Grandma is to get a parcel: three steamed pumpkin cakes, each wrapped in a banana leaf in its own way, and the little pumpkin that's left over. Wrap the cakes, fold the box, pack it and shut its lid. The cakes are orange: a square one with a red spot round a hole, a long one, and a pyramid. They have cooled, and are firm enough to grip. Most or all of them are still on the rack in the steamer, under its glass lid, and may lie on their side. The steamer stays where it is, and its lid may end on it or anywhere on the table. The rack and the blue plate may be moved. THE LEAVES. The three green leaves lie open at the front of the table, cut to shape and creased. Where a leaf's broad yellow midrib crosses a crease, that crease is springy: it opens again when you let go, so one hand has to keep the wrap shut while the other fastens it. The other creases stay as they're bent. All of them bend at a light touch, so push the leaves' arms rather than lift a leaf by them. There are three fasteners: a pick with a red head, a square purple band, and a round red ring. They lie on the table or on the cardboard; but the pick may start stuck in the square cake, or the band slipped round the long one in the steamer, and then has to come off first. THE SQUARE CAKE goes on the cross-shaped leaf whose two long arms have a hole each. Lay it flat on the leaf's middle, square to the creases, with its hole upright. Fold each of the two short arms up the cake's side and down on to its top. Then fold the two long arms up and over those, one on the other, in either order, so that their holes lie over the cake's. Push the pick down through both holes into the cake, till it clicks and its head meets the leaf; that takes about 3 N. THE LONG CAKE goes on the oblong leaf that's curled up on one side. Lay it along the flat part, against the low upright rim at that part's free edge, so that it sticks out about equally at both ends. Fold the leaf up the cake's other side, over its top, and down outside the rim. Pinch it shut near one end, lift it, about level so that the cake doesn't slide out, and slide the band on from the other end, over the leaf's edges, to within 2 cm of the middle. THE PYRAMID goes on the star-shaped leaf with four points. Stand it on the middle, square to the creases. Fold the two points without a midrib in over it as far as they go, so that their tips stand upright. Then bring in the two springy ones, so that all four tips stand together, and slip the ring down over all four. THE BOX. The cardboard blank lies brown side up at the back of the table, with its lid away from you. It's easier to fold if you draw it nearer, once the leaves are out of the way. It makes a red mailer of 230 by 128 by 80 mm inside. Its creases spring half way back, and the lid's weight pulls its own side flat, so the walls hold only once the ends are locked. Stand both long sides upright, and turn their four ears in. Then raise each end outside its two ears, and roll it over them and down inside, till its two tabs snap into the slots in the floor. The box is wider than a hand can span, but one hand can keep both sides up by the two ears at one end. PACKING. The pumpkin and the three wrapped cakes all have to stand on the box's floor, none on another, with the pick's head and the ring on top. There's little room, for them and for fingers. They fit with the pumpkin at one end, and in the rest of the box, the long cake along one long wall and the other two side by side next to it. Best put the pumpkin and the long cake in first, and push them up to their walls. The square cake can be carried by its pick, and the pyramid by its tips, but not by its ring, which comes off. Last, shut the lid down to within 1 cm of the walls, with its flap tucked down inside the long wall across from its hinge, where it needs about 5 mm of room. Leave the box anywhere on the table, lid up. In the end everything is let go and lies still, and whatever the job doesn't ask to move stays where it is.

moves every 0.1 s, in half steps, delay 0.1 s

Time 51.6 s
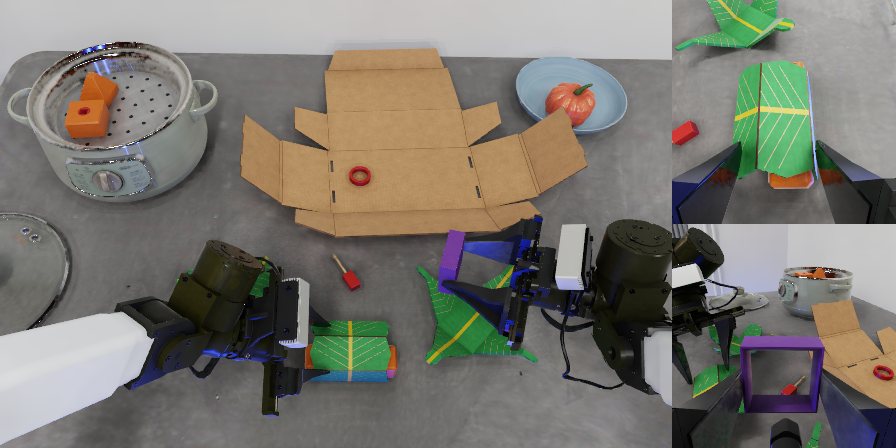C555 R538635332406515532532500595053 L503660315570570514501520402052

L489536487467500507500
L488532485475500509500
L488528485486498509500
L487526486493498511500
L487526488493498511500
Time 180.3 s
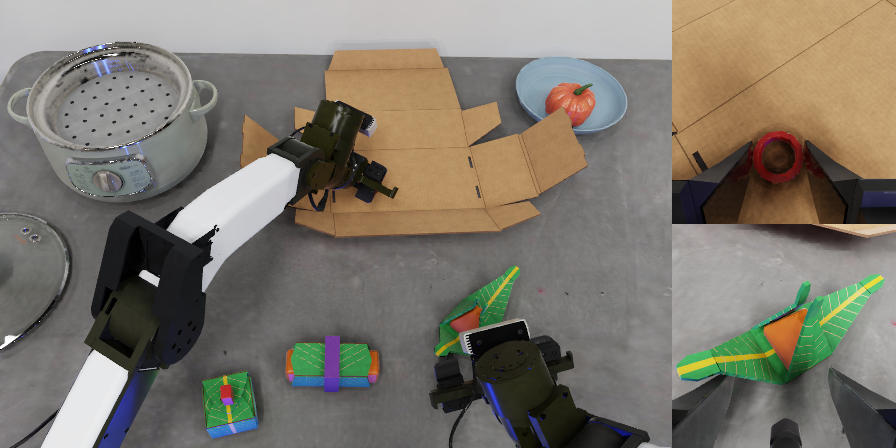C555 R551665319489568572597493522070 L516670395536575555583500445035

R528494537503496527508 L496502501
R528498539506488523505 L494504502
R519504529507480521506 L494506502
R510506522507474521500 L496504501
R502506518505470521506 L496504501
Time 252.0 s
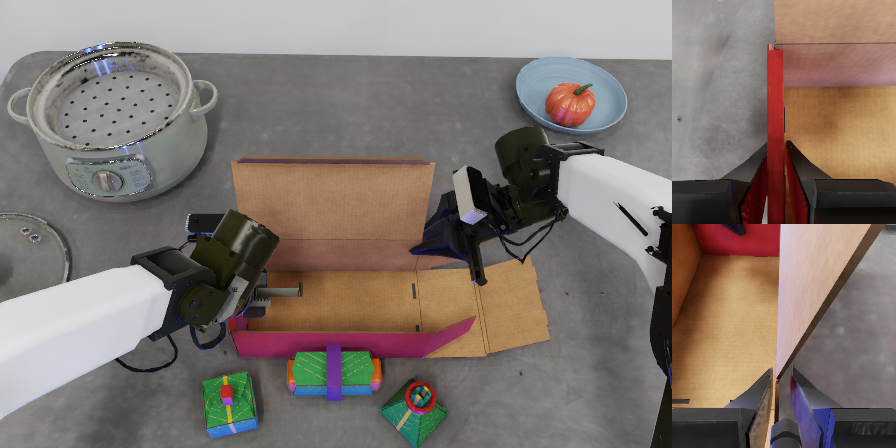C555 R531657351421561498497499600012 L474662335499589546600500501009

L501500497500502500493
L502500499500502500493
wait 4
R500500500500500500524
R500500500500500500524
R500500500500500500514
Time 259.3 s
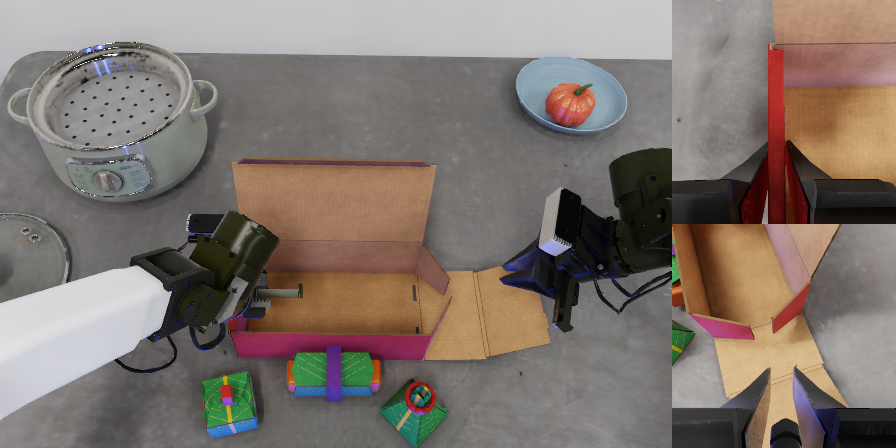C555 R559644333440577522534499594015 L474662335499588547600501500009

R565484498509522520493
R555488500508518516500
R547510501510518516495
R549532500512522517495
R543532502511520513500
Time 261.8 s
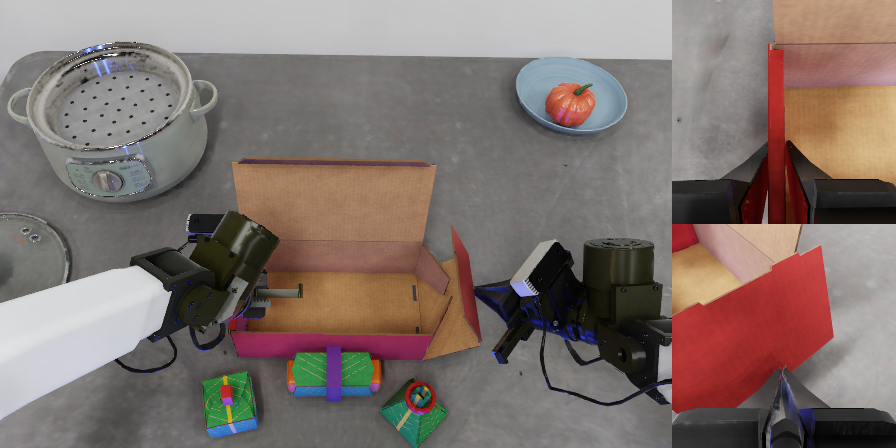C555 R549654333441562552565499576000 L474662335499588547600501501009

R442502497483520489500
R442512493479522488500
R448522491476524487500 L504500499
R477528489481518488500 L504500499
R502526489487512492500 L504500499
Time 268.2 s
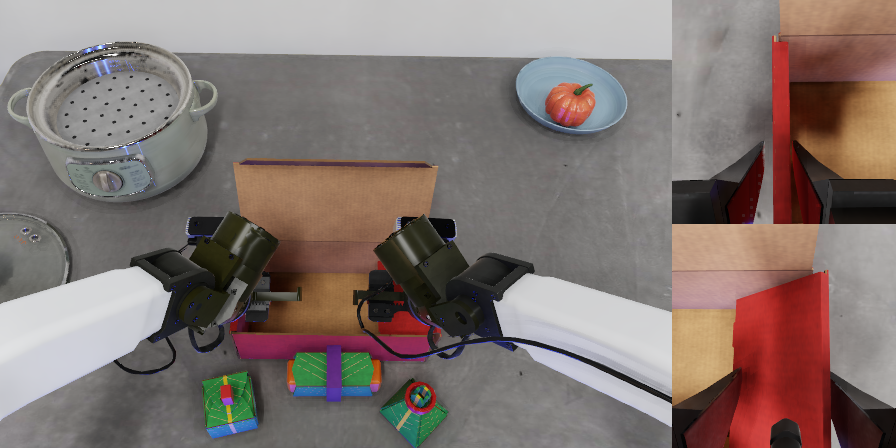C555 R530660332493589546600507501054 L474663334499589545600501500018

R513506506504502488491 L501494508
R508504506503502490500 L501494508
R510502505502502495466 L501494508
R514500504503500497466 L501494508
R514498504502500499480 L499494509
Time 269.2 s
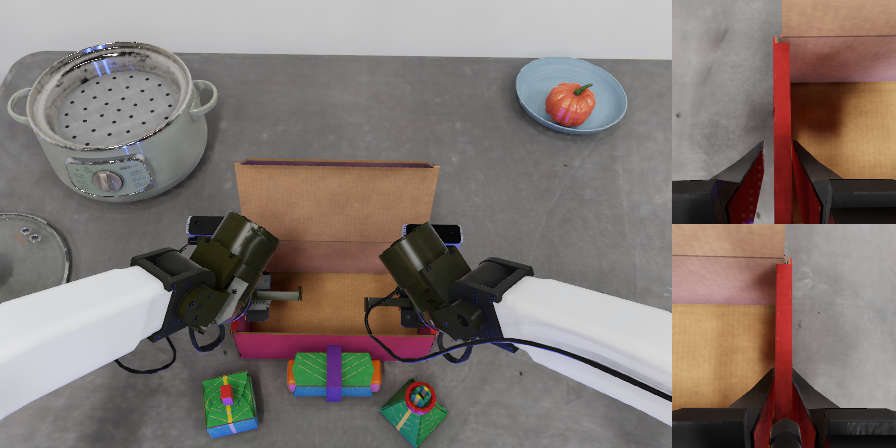C555 R535663332500589546600500500008 L474663334499589545600501500018

R497494503503500501493 L501496504
R497494503 L501498504
R497494503 L501498504
R497494503 L499498504
R497492503 L501498504
R497494503 L501496504
R497494503 L502496506
R497494503 L502496506
R497494503 L502496506
R497494503 L501498504
R497494503 L501498504
R497494503 L501498504
R497496503
R497496503
R497496503
R497496503
R499496503
R499496503
R499496503
R499496503
R499496503
R499496503
R499496503
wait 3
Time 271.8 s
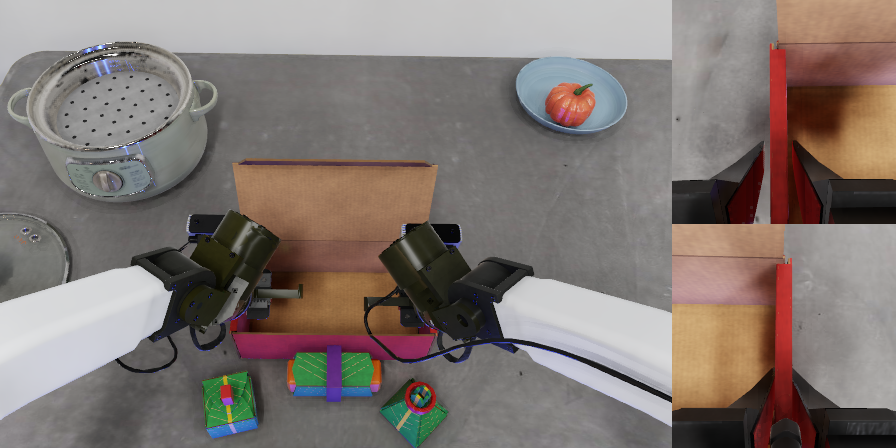C555 R535662332500589547600500500008 L474662335499589546600501500018

R499500515
R500498530
R501500538
R497504535
R496506520 L499470498
R498504511 L499442496
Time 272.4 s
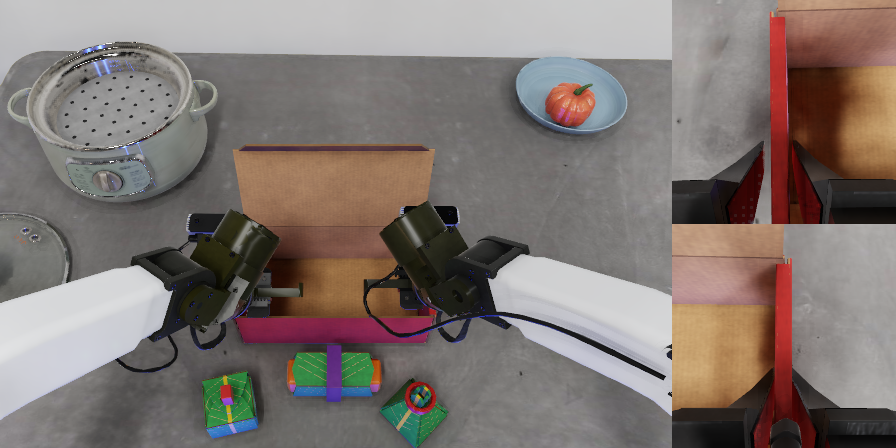C555 R535661338501588547600499501008 L474661335499588547600501501017

R498504505 L500424494
R497504503 L500450494
R496504501 L505472483496514501500
R496504501 L511480477496528501500
R496504501499500503519 L520484474496540501508
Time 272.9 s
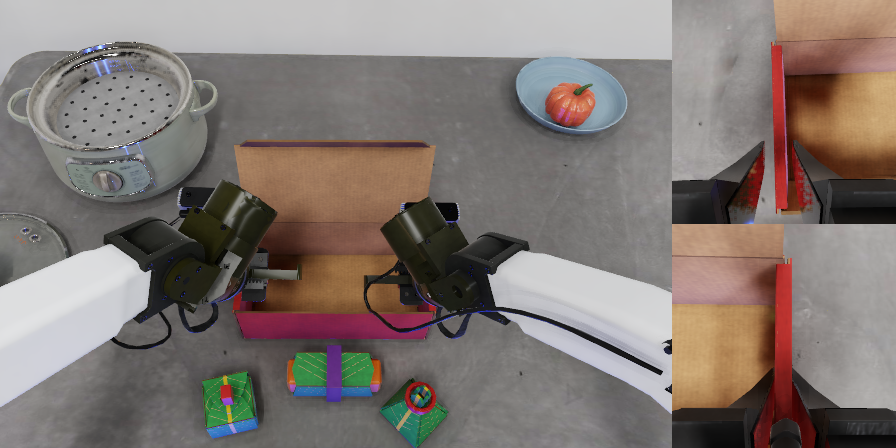C555 R535661339501588547600499500008 L475649334501588547600501496017

R498504501499500503519 L524492472496544501508
R498476501499500503513 L520500474496540501510
R501448497 L518498479498536501506
R501430496 L519496483500534500500
R530446500500502500511 L521496482500534500505
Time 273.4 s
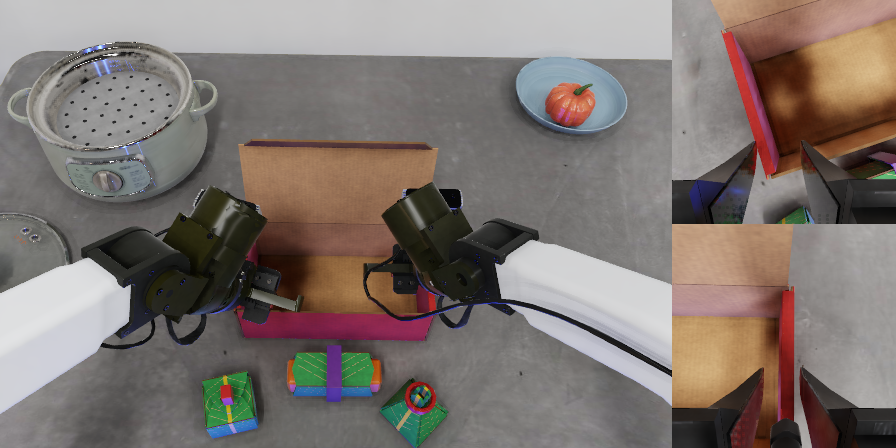C555 R534654340500587549600500500025 L479648329513590542595501468030

R557468506504504499511 L521496482500534500505
R563478510506502498506 L519496483499530498500
R562486514508500497512 L519496481499530498505
R565490517510500499512 L521496480499532498505
R569490521512502498507 L521496480499532498500
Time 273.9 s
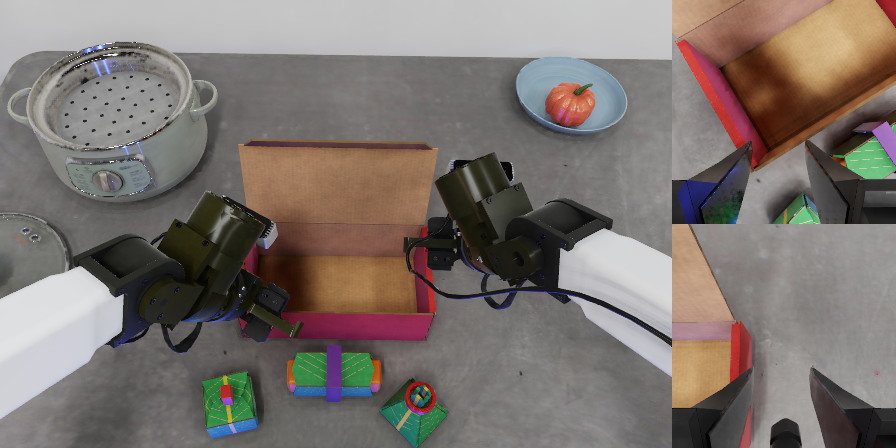C555 R548644344502584554600500496043 L482647325522590538585502447037

R562492527513502500514 L519496481500532500505
R561492534513500500513 L518496479500532500505
R559494536513500500507 L518498479499532498500
R556496544511500500506 L520498478497534499505
R549500551511498500505 L520496478497534499505
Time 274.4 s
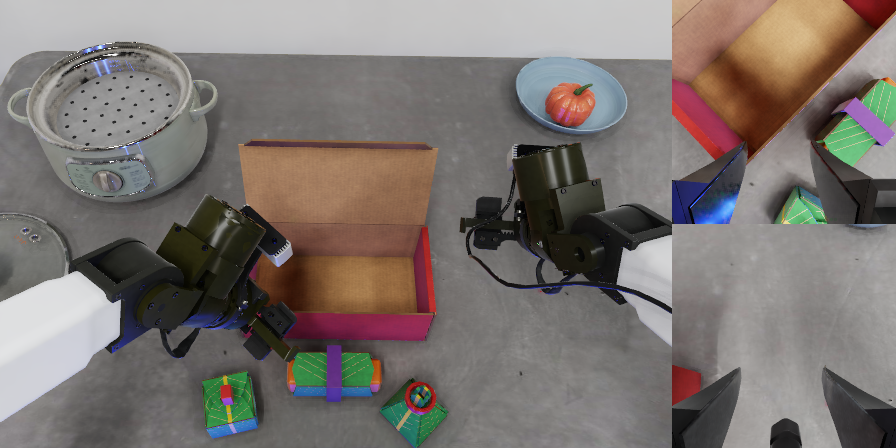C555 R566641352506577564600499491061 L486647320530590531568502427045

R546504554509498501500 L519496476497532499500
R542504559509498501505 L517498477497532499505
R538506565509498501505 L517498477497532499505
R534510567508498499500 L519496476499534498500
R534510567509498501505 L519496476499534498505
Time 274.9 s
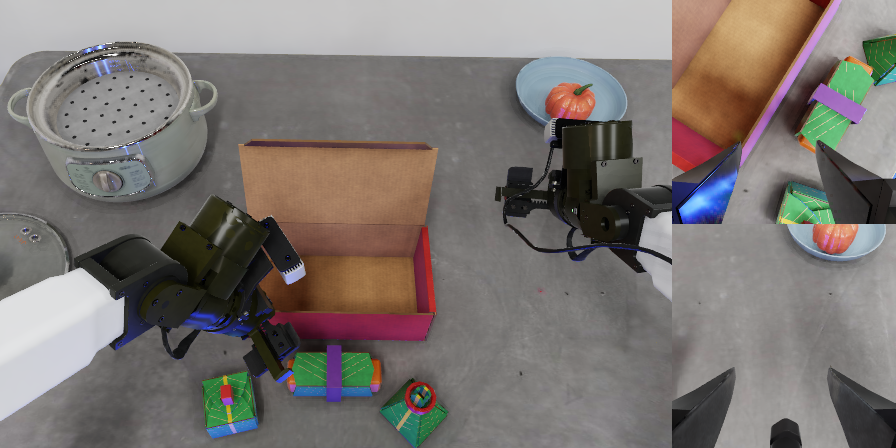C555 R577642366508572569599498489068 L490647316536591522549502413052

R535508568509498501505 L520496478497532499505
R535508568509498501500 L519498476497532499500
R534510567509498501505 L519498474497532499505
R534512567507498502500 L519496474497534499505
R535512568507498502500 L519496476497534499500
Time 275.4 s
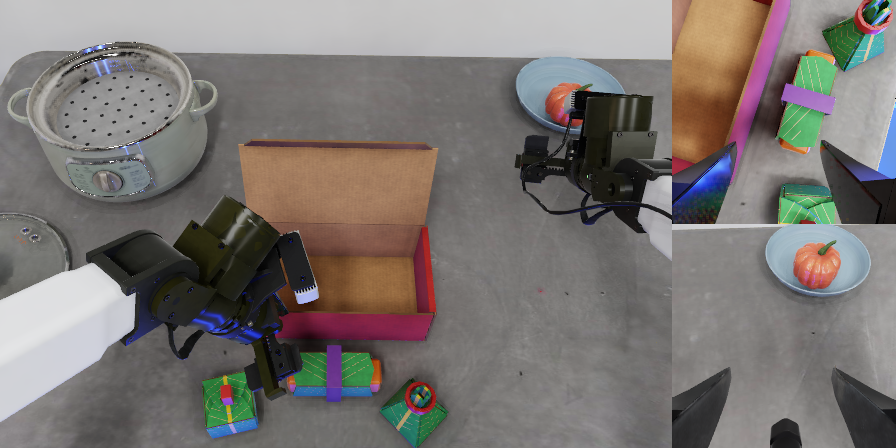C555 R586643381510567574599498488075 L493647312539591514529502404060

R534512567509498501505 L519496474497532499505
R534514567509500501500 L517496475495532498505
R534514567509500501500 L517496475495532498500
R536514566507498502500 L512498481497522497500
R536516566506498500500 L508498487497512497500
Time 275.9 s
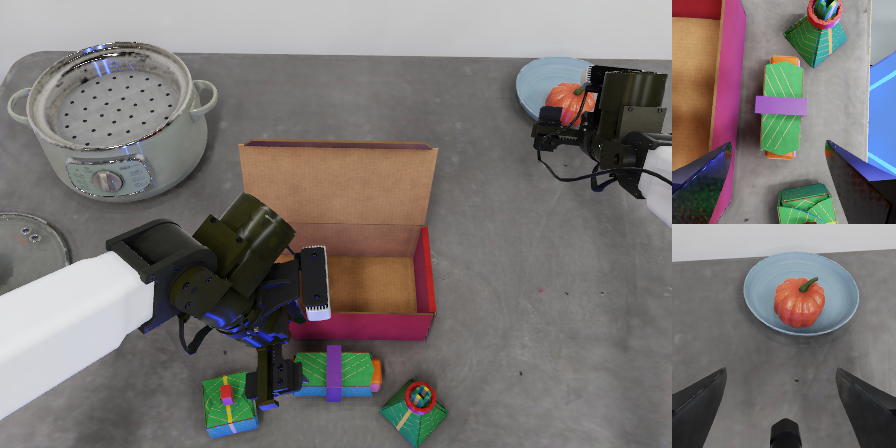C555 R597644398512560579599499485080 L497647308540591503505501400066

R532516561506498500500 L504498492497504497500
R518516540 L504498492
R516516533503498501508 L504498492
R514516533503498501508 L504496492
R515520531501498502505 L504496494
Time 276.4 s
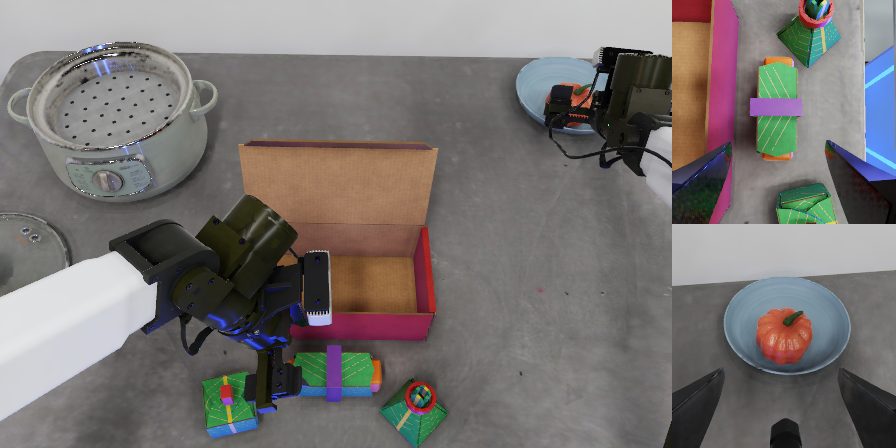C555 R603644408514556581599499484085 L497647308540591503504501400066

R510520524 L504496494
R508520518499496503500 L504496494
R505520515499496503500 L504496494
R505522515 L504496492
R505520515499498503500 L502498495
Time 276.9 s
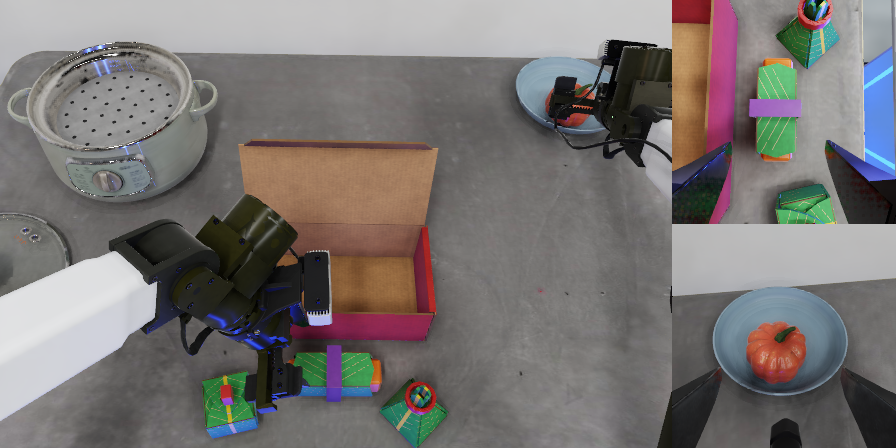C555 R606644414514555583599499484088 L497647307541591502504501400066

R505522513
R504522511499498503500
R503522508
R499520504
R497518503
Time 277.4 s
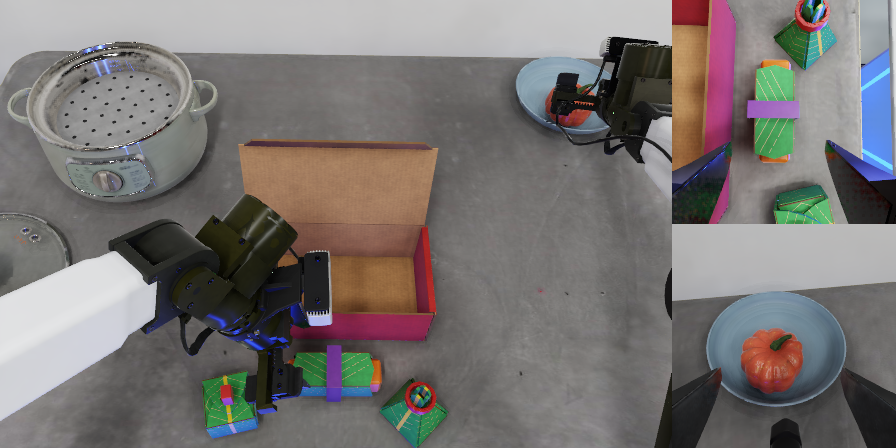C555 R608645416515554583599499483088 L497646307541591502504500400066

R496518501
R496520501
R496520501
R496520501
R496520501
R496520501
R498516501
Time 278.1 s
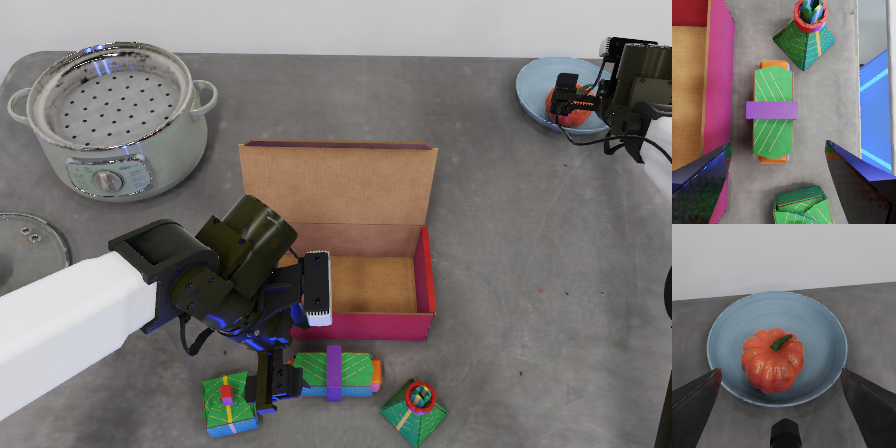C555 R608646416514554583599499484088 L497646307542591501503500400066

R500508500
hold
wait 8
R496528514
R493552530498498501500
R494564536
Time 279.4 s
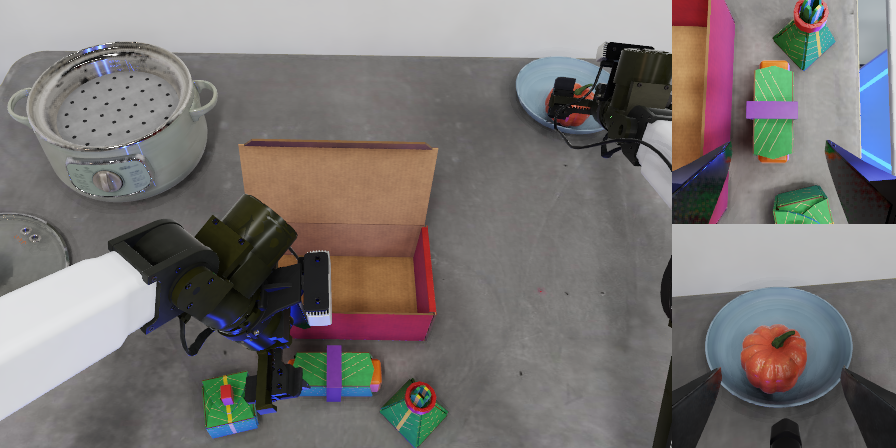C555 R608650418513555583599500484088 L497646307542591501503500400066

R493542528
R495522529
R499512532
R499516528
R499514515
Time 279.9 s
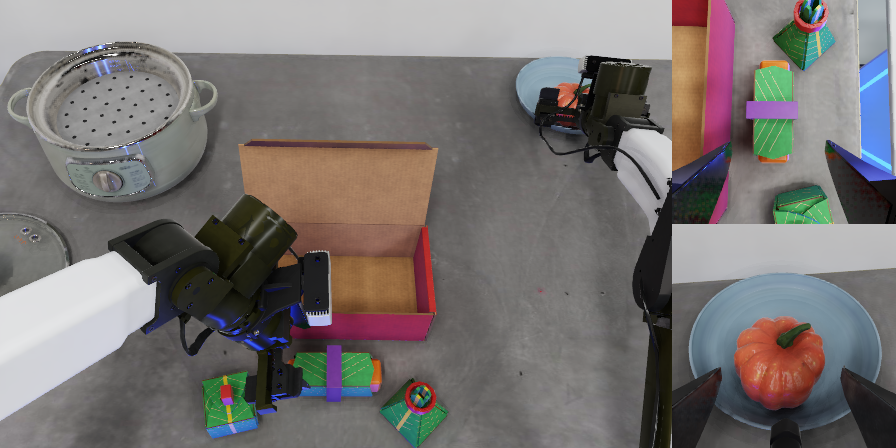C555 R607660425512555583599500485088 L497646307542591501503500400066

R498510513
R499504515
R498508513
R498510511
R498510511
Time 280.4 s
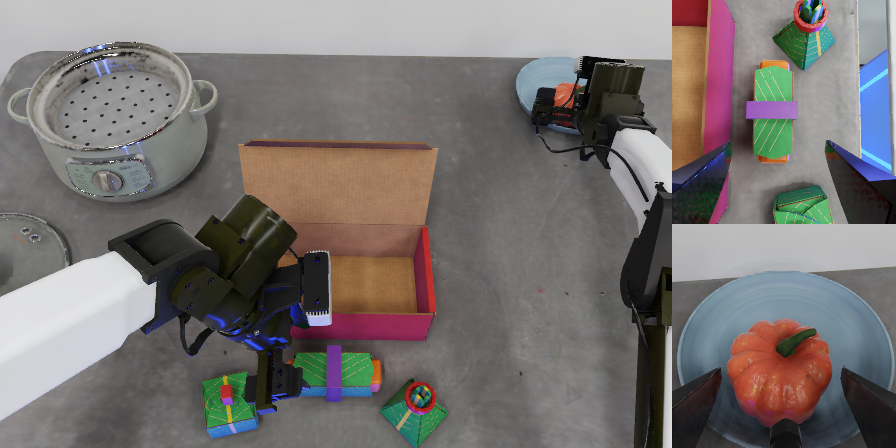C555 R608663429512555582599500485088 L497646307542591501503500400066

R498508511
R498508511
R496504506498498501460
R496502501498498501460
R496498501498500501460
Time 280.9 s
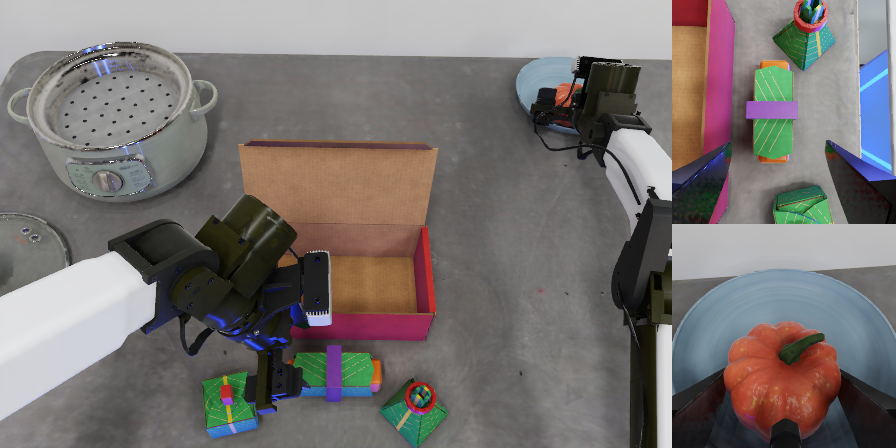C555 R608665431512556582599500485077 L497646307542591501503500400066

R498500501498500501460
R497500499500500500460
hold
hold
hold
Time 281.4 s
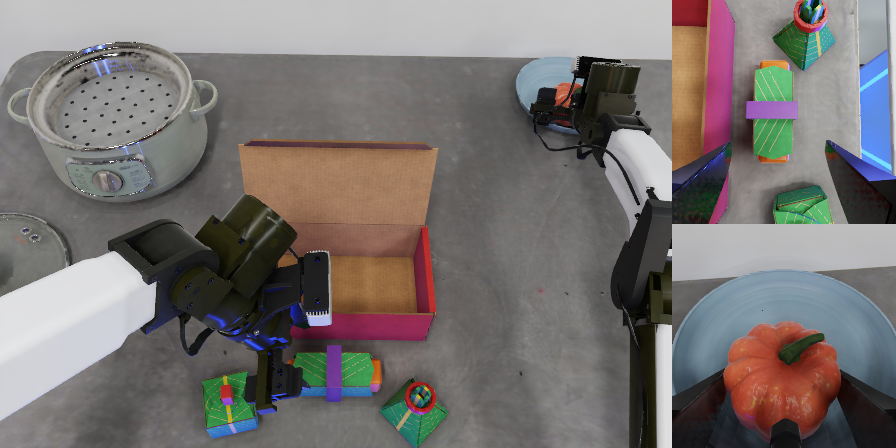C555 R608665431512555583599500486076 L497646307542591501503500400066

hold
hold
hold
hold
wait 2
R497476491
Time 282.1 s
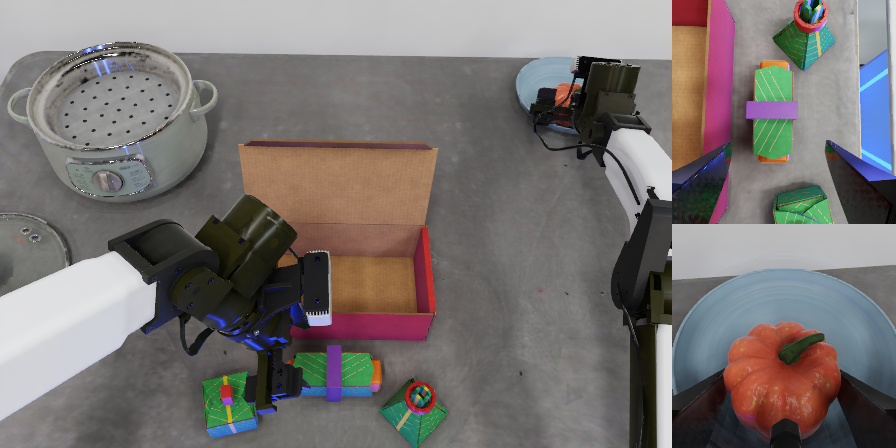C555 R608665431512556582599500486076 L497646307542591501503500400066

R493452481
R484446461
R477444451
R471448449508498499490
R482464472508500499490
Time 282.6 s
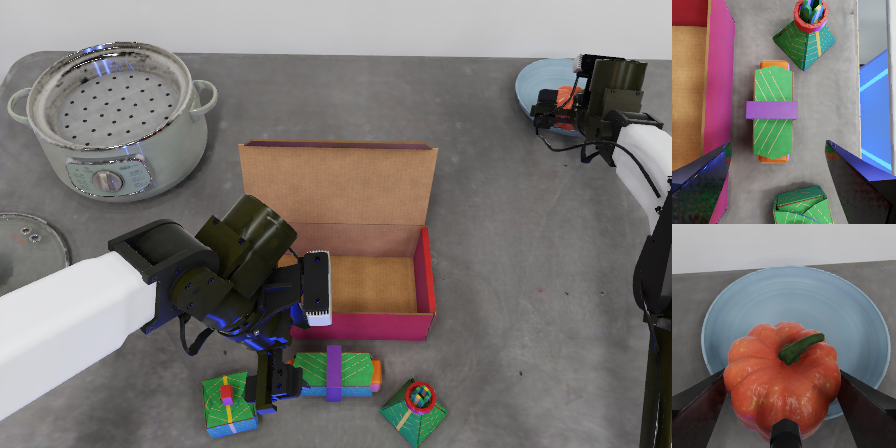C555 R603658421510559580599500487076 L497646307542591501503500400066

R485474469508496499490
R479484452506494500490
R471482442508490499490
R477472472510492499490
R477476472510490499490
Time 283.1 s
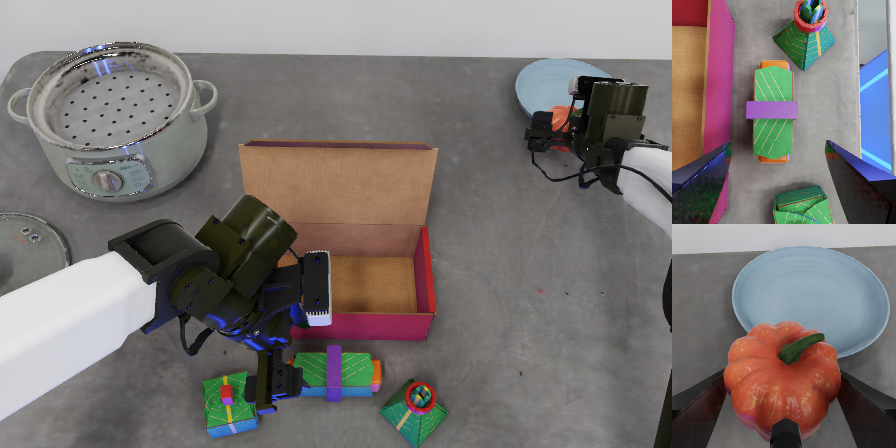C555 R598657408507559580600501491076 L497646307542591501503500400066

R473482454508490499490
R467484442508488499490
R477478470510490499490
R479478469510490499490
R473484454508490499490
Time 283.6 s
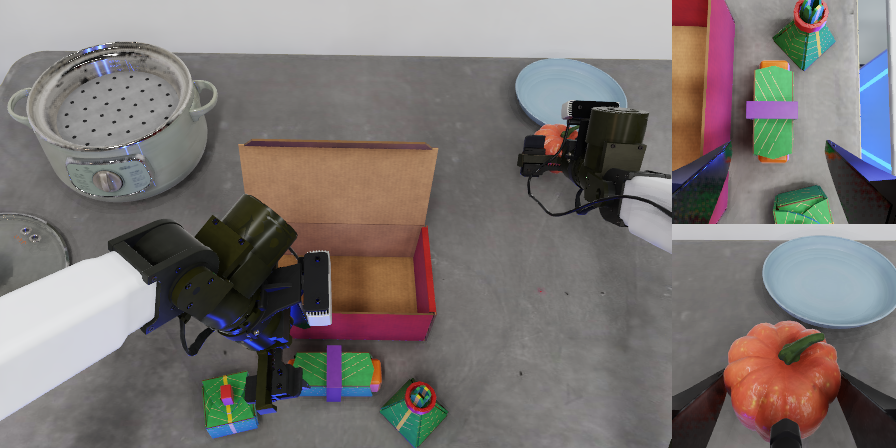C555 R591657396501559581600501498076 L497646307542591501503500400066

R466484444508488499490
R477480470508492499490
R479480469508492499490
R473484454508490499490
R465484442508486499490
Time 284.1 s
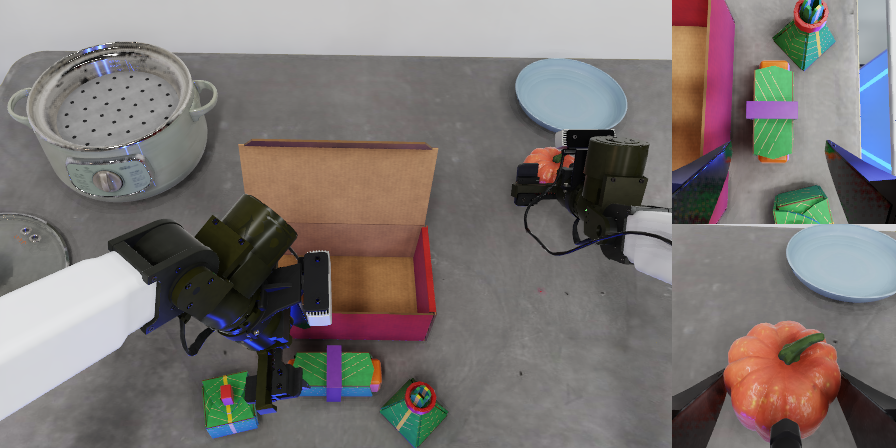C555 R584658381495559581600501505076 L497646307542591501503500400066

R476480468510490499490
R478480467510492499490
R473484454508490499490
R465484442506488500490
R476482468508492499490
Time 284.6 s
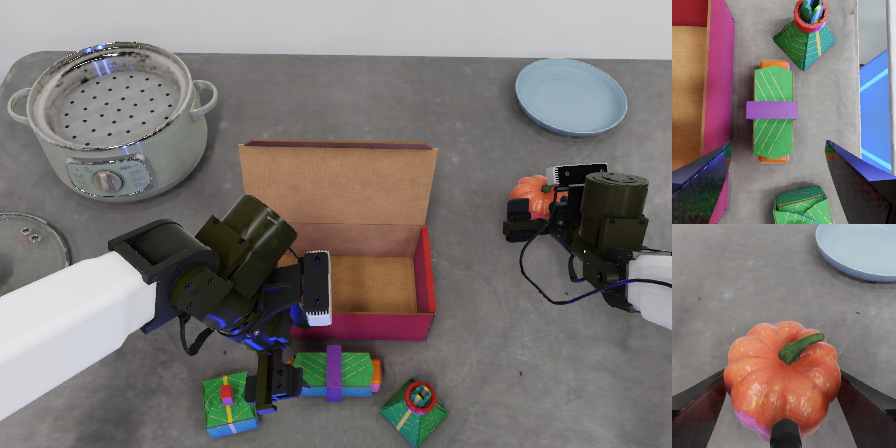C555 R578658369489558581599501513076 L497646307542591501503500400066

R476486468508492499490
R473492454509490501490
R468492444509488501490
R479486469509490501490
R483496483508496499490
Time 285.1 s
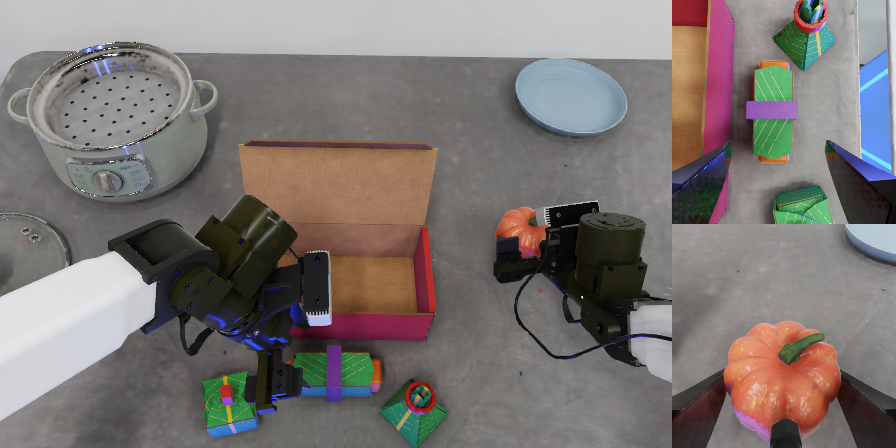C555 R572659357483558580598501520076 L497646307542591501503500400066

R485508482508498499490
R487514481506500500490
R494500496509502501490
R497498503509502501490
R499504503506502500490
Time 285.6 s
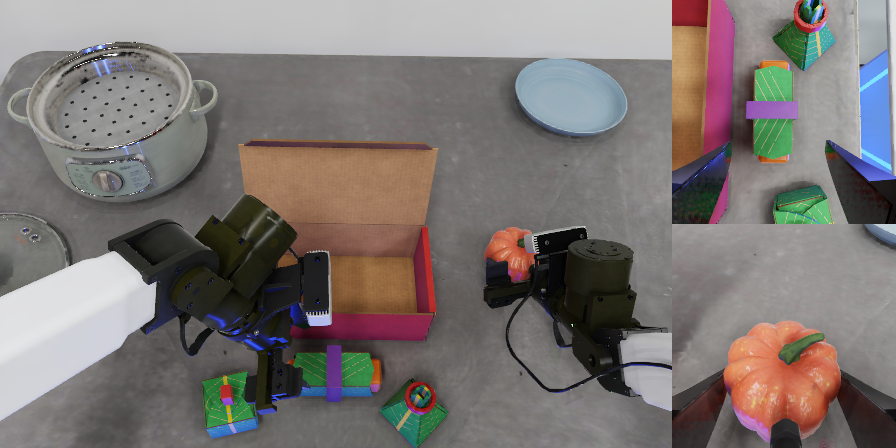C555 R568663351481557580597501522076 L497646307542591501503500400066

R499506503506502500490
R499504504507502502490
R499500504507502502490
R501498504
R501496504
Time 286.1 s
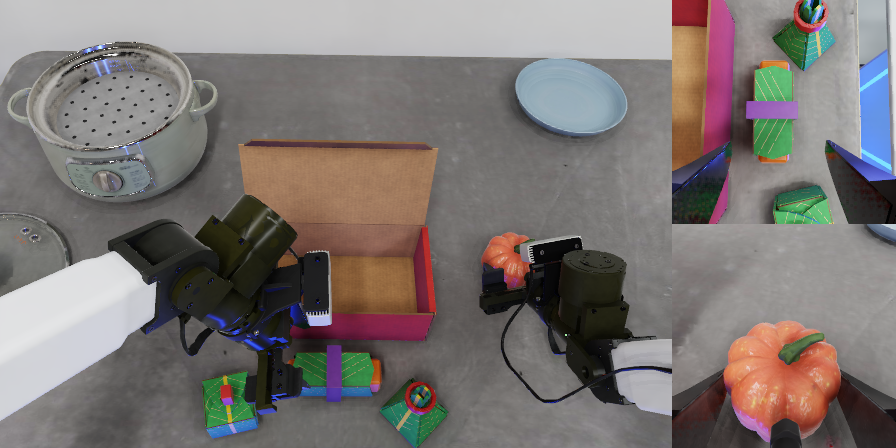C555 R568666351482555581598500522076 L497646307542591501503500400066

R501498502503500501514
R501498502502500499513
R501496504502502499511
R502492506
R502492506
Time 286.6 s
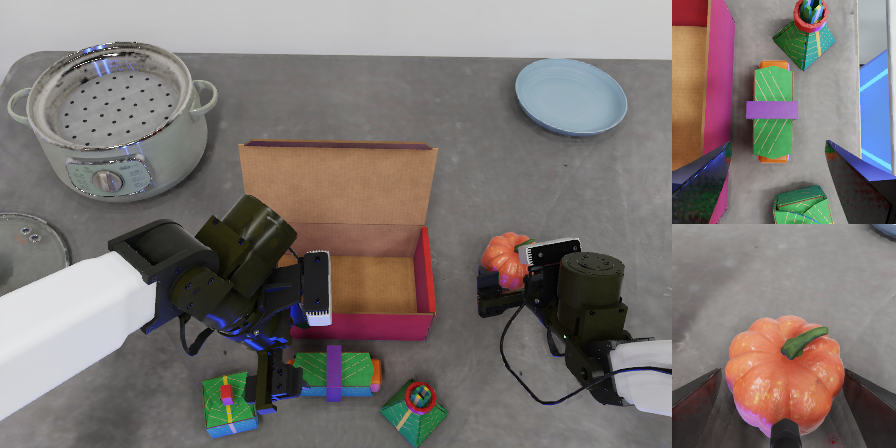C555 R568667350482556581598500522087 L497646307542591501503500400066

R502492506
R502490506
R502490506490500491500
R501490504478502480500
R503490501474502473500
R507496495470502470500
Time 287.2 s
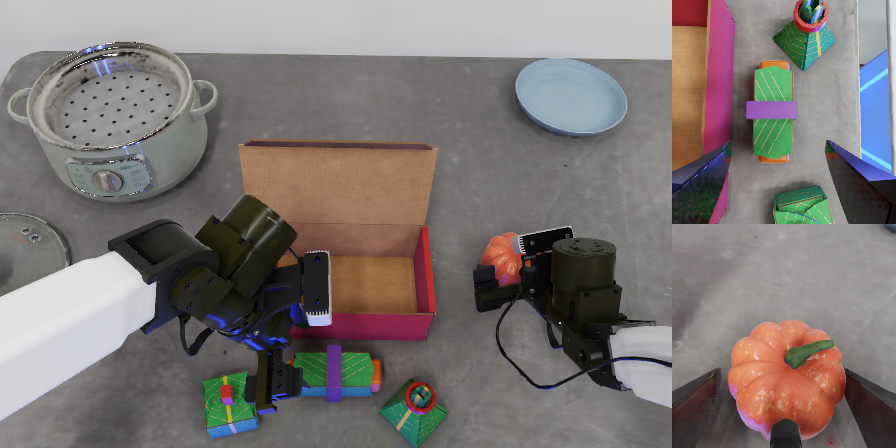C555 R567666351486565575597495522088 L497646307542591501503500400066

R507496495469502471500
R507494495469502471500
R507496495469502471500
R508500493469502471500
R506498494469502471500
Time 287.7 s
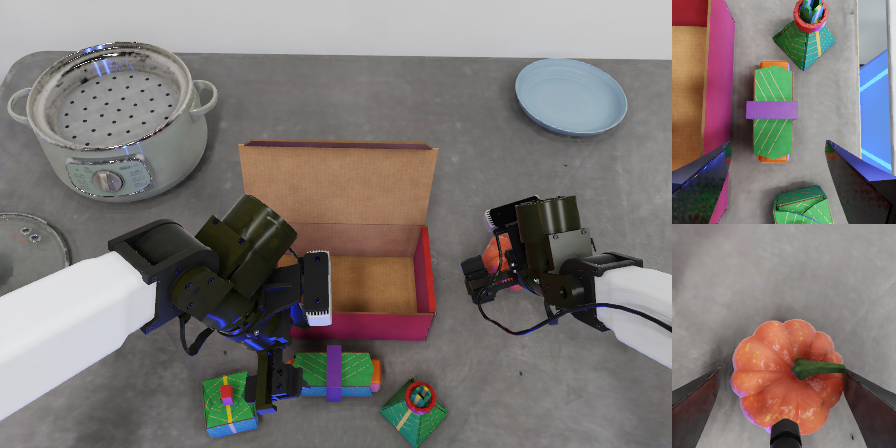C555 R568665350503583556595479525088 L497646307542591501503500400066

R507496495469502471500
R507496495481502481500
R508498497493502492500
R503496503
R501494510
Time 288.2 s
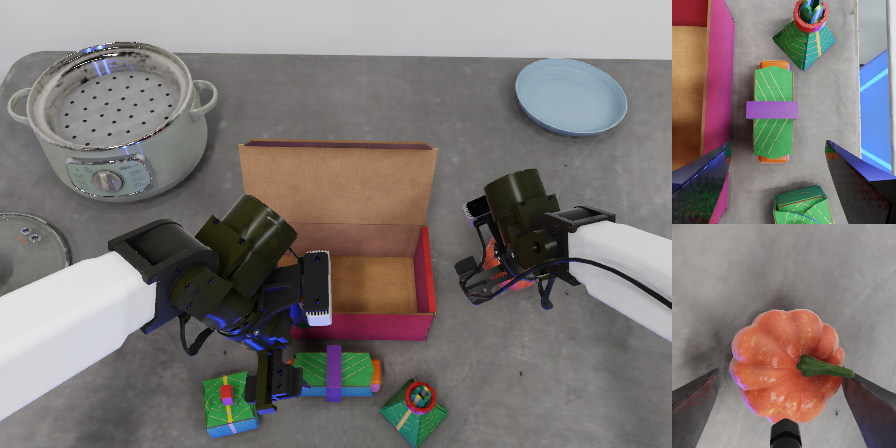C555 R569665348517590540591470530088 L497646307542591501503500400066

R501492510
R501492510
R501492510
R501494510
R501494510
R501492510
R501494510
R501494510
R501494510
R501492510
R501492510
R501494510
R501494510
R501492510
R501492510
R501494510
R501494510
R501494510
R501494510
R501492510
R501494508
R502496506
R501496504
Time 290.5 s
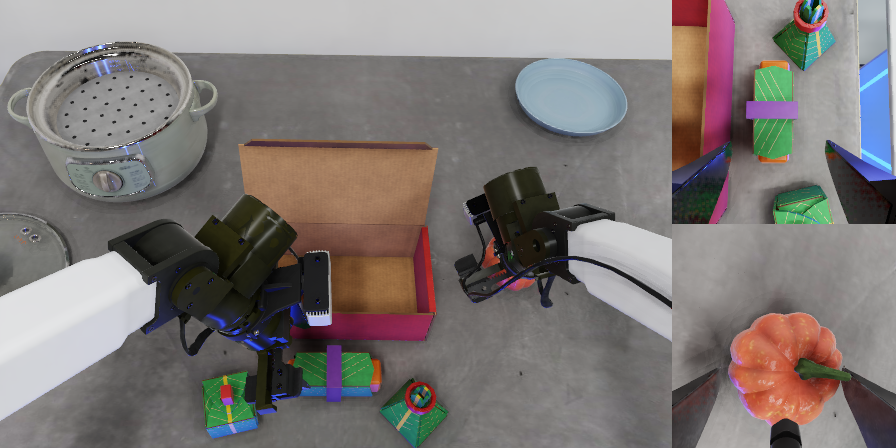C555 R568665348517590541591470529088 L497646307542591501503500400066

R501496504
R501502510 L513526506500502500500
R501506515 L523548511
R502506516 L530554513502504499500
R503502514 L523530511
R501498510 L518524509
R500496506 L517526505
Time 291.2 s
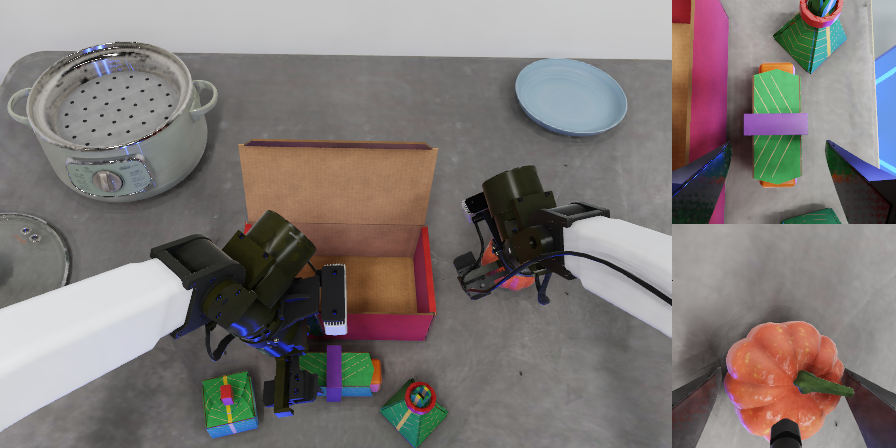C555 R569666350517590541591470529088 L501655308542591500501500400066

R499496504 L516528503
L510516505
L508512506
L508514504
L509516501
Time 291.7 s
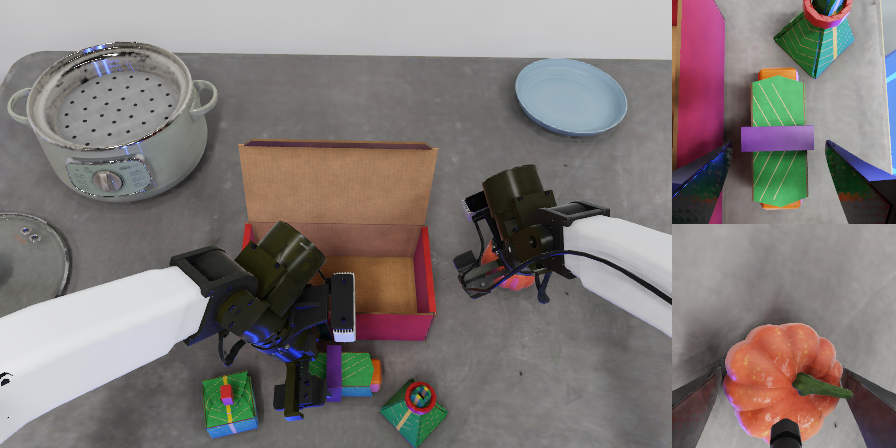C555 R569666350517590541591470529088 L504660309542591500500500400066

L507516502
L508516504
L508516504
L506510504
L503504503
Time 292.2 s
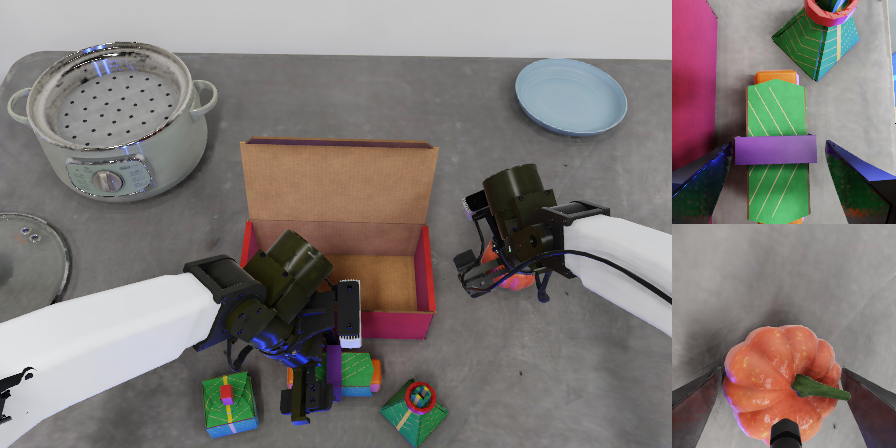C555 R569666351517590541591470529088 L505663309542591500500500400066

R500500500500500500460 L501504502501500502460
R500500500500500500460 L501504502501500502460
R500500500500500500460 L501502502501500502460
R500500500500500500460 L501502502501500502460
R500500500500500500460 L501502502501500502460
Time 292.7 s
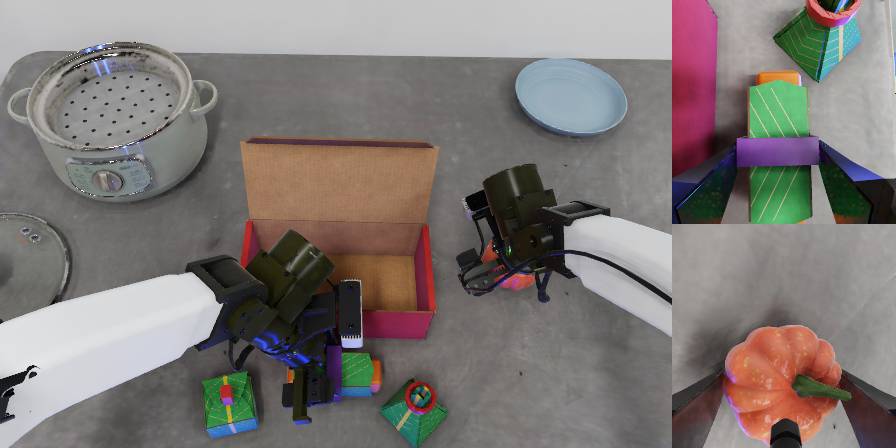C555 R569666351517589541591470529079 L505663309542591500500500400053

hold
hold
hold
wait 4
L498478501
L498454501
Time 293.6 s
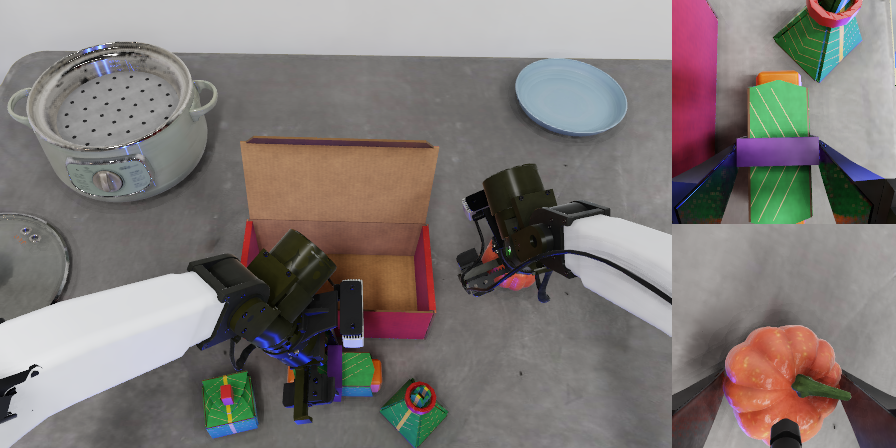C555 R569666351517589541591470529079 L505663309540592500500500400053

R499472496 L489420498
R498444494 L482398498
R484424478500508500490 L465394497499498496490
R472422461498514501490 L452400496
R467432454496518501490 L454432495495488498490
